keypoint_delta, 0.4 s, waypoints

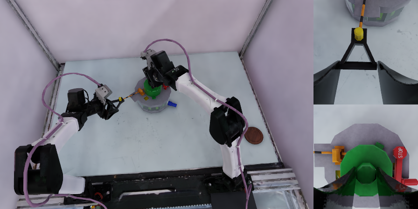R -33 755 558, -46 68 57, 79 1 62, 28. L -222 800 448, 65 47 60, 67 3 -74, 55. Camera 923, -1 87 49, 100 1 0

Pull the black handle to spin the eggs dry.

R505512490521518492503519477 L477503471493505500512509484
